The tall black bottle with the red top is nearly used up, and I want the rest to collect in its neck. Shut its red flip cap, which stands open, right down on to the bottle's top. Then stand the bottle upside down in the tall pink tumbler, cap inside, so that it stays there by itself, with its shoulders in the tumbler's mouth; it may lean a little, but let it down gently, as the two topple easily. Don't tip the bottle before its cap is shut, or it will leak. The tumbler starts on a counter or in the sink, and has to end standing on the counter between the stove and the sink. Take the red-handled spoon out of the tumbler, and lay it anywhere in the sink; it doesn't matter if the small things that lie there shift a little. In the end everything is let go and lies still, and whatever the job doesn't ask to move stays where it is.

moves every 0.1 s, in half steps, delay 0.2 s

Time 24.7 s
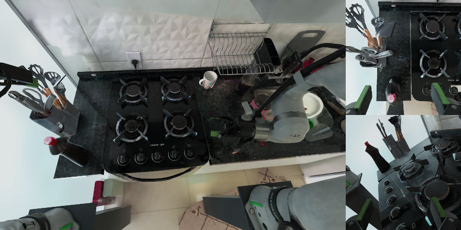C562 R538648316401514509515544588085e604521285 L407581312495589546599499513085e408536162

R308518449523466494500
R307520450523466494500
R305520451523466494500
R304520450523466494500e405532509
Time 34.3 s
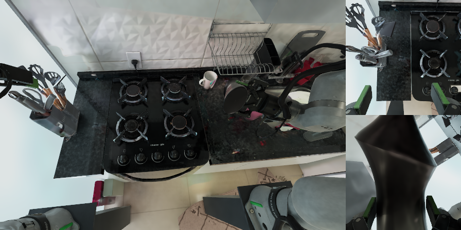C562 R564610338407492535472577442074e611511260 L407581312495588546599499513085e410536162

R662488556425512547490
R662500559422512552490
R660510562420512557490
R660514562419514561490
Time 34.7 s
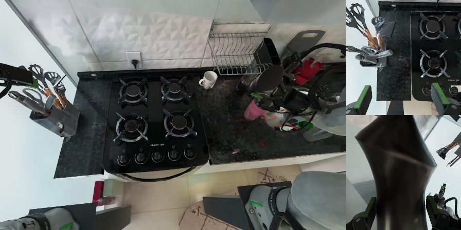C562 R590607347414489550451545426074e617512262 L407581312495588546599499513085e410536162

R645514559426512557490
R633508558433512552490
R601502548447508543490
R576498540458506535490
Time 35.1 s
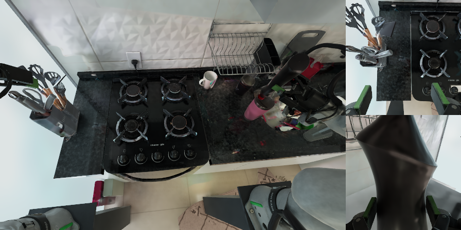C562 R613611356423489563436502423074e624515268 L407581312495588546599499513085e410536162

R543494525474502525490
R520494514483500517490
R506492506489498512490
R501492504492496509490
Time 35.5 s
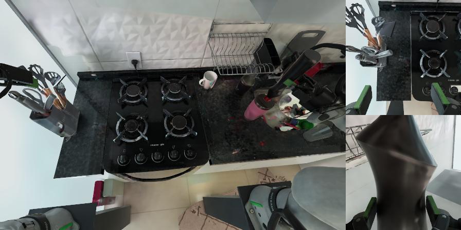C562 R623611360427489568434482427074e627517271 L407581312495588546599499513085e410536162

R500490503494496506490
R500490503494496506490
R500490503496498504490
R497492500
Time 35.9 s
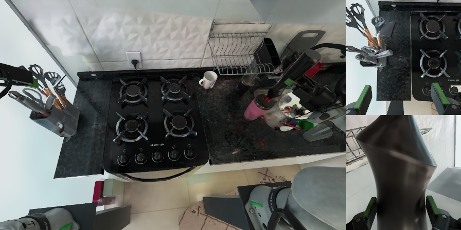C562 R623611361427489568435479427074e627517271 L407581312495588546599499513085e410536162

R496494499
R497496497
R497496497
R499496496
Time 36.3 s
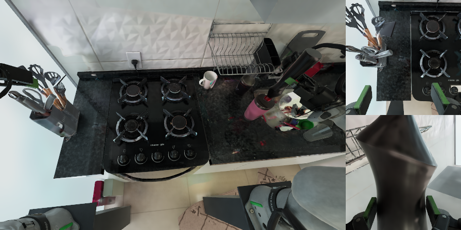C562 R623611361427489568436477427074e627517271 L407581312495588546599499513085e410536162

R499496496
R499496496
R497498497
R497498497
R497500497
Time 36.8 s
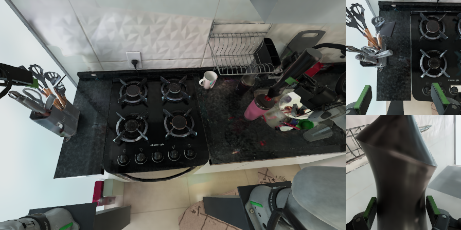C562 R623610361427489568436478427074e627517271 L407581312495588546599499513085e410536162

R497502497
R497502497
R497504497
R497526497
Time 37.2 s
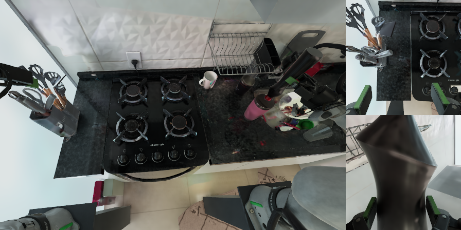C562 R623610361427489567436478427074e627517271 L407581312495588546599499513085e410536162

R497548497
R497574500
R499598501
R499608504
R502608507
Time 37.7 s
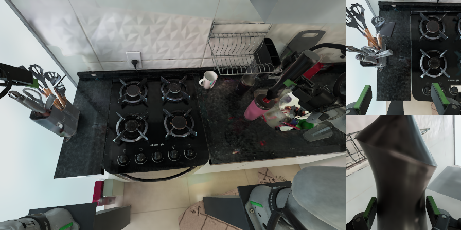C562 R622616360427490568436476427074e629519274 L407581312495588546599499513085e410536162

R506598511506500500490
R509590514508500500490
R509578514510500498490
R507570513511500500490
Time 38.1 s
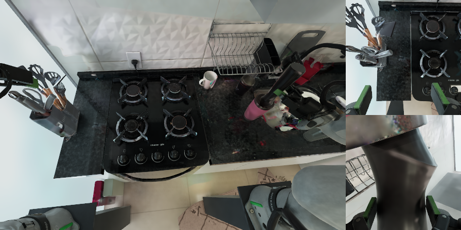C562 R621629359427492567436476427074e634525282 L407581312495588546599499513085e410536162

R506562511513500498490
R504554510513500496490
R503540508511502497490
R503528508510502498490
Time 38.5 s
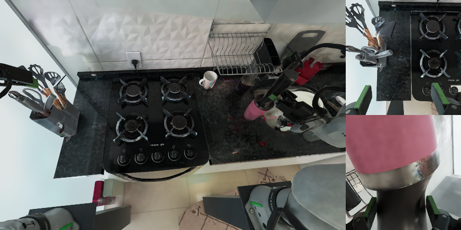C562 R621637359426492567436479426074e637531288 L407581312495588546599499513085e410536162

R503516508508502500490
R503512508507502501490
R503510508507502501490
R502510507507502501490
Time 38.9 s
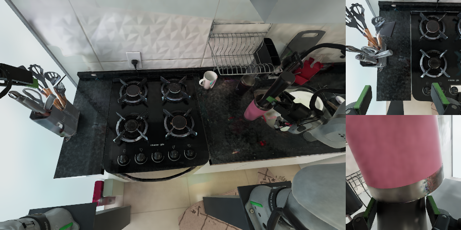C562 R621639359426492566436480426074e639534290 L407581312495588546599499513085e410536162

R503512506506502503490
R501510504
R503508503
R501504501
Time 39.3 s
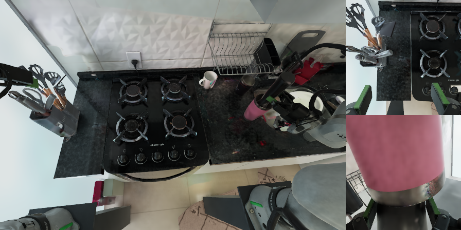C562 R621640360426490567435482426074e639535291 L407581312495588546599499513085e410536162

hold
R501496501
R500496500
R500496500
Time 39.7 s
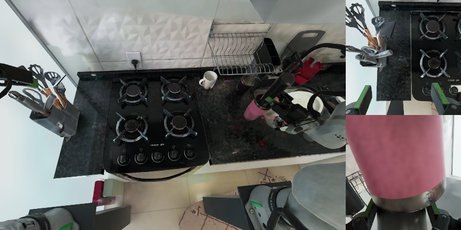C562 R621641360426489567436482426074e640536293 L407581312495588546599499513085e410536162

R500496500
R500496500
R500496500
R500496500
R500496500
R500496500499500499514
R500496500499500499511
R500496500499500499511
R499500499499500499507
R499508496
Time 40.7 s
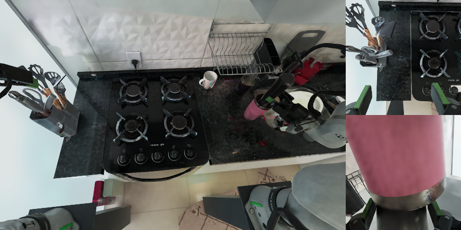C562 R622640361426489567435483426085e640536292 L407581312495588546599499513085e410536162

R496514493
R510516481
R525516471
R547514457
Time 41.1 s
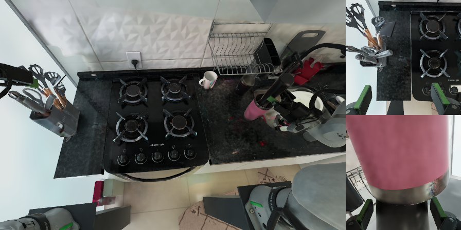C562 R621639361426488567435483426085e640535291 L407581312495588546599499513085e410536162

R563512441
R568510435
R569506436
R557506447
